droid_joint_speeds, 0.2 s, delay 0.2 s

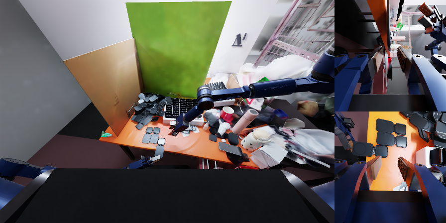R joints -1 58 -99 86 46 -1, 360 -22 123, 14 43 -89, 99 -12 10, 36. L joints 79 67 -80 -47 -56 -67, 219 62 6, 36 -93 1, 0 1 100, 30. Torso joints 18. Base. Camera 21 -1 682, 68 1 -73, 1 -100 0

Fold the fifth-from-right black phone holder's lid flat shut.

[0.03, -0.06, 0.00, 0.20, -0.05, -0.22, 0.50, -0.02, 0.01, 0.00, -0.02, 0.01, 0.01, 1.00, 0.000, 0.000, 0.000, 0.00]
